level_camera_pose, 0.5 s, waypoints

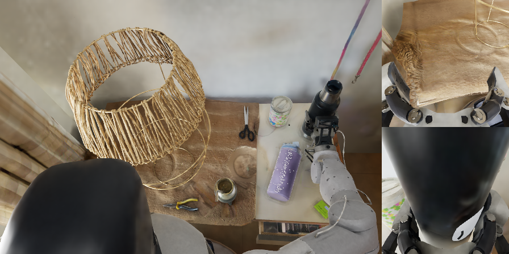R 370 942 581, 8 -11 99, 100 0 -8, 92. L -519 946 288, 33 28 90, 94 -4 -33, 126. Camera 1086, -12 86 50, 99 14 0
R593735395508489599600500492092 L370736322533528590594496467126

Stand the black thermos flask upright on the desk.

R593737395508490599600500492126
